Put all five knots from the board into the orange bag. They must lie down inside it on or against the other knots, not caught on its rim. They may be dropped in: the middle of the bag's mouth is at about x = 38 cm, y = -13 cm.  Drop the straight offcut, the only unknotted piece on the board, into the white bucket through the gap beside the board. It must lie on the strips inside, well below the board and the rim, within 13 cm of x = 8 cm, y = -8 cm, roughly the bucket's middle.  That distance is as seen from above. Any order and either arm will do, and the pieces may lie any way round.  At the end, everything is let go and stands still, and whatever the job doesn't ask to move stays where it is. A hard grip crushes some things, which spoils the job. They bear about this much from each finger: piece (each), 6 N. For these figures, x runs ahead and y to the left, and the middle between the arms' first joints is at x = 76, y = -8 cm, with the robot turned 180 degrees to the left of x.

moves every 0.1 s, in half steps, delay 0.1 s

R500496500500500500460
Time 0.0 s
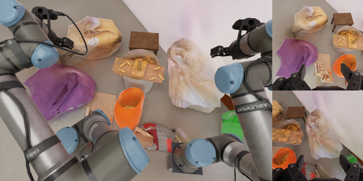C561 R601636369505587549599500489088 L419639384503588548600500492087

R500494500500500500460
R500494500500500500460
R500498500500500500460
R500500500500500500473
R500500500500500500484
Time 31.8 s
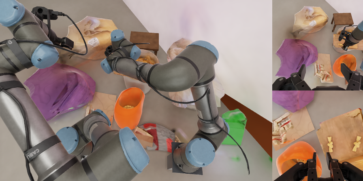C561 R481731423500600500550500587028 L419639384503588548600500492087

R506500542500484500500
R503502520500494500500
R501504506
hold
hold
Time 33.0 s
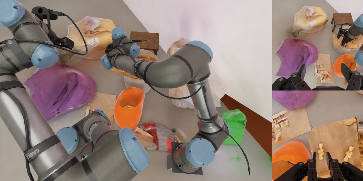C561 R481736429500600500544500590028 L419639384503588548600500492087

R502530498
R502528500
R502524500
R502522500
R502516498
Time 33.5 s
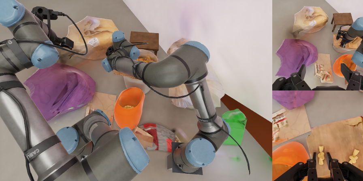C561 R481742429500600500543500590028 L419639384503588548600500492087

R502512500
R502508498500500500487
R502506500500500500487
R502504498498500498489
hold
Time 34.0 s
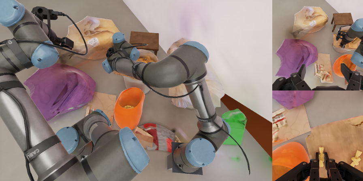C561 R481743429500600500543500590015 L419639384503588548600500492087

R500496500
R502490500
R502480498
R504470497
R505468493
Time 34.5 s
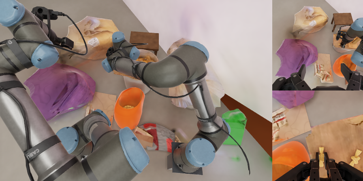C561 R482741428501600499543500590015 L419639384503588548600500492087

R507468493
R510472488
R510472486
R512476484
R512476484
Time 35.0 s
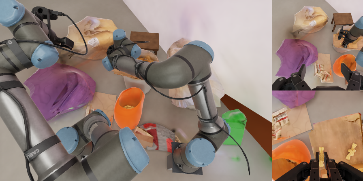C561 R484736426501600499543500590015 L419639384503588548600500492087

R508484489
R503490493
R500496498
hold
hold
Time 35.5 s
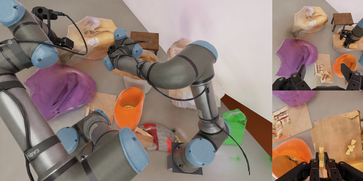C561 R485734425501600499543500590015 L419639384503588548600500492087

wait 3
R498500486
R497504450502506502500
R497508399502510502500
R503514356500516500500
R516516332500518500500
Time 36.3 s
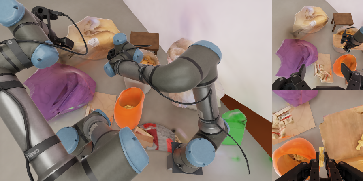C561 R485735409500600500548500588015 L419639384503588548600500492087

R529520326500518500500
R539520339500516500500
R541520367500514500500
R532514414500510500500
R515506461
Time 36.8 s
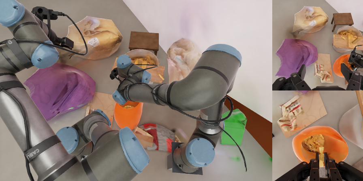C561 R492739376500600500558500581015 L419639384503588548600500492087

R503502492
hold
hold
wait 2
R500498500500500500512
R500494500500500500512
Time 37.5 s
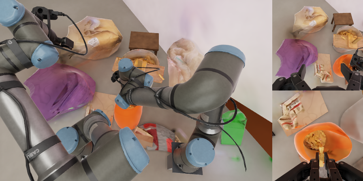C561 R493739375500600500559500581016 L419639384503588548600500492087

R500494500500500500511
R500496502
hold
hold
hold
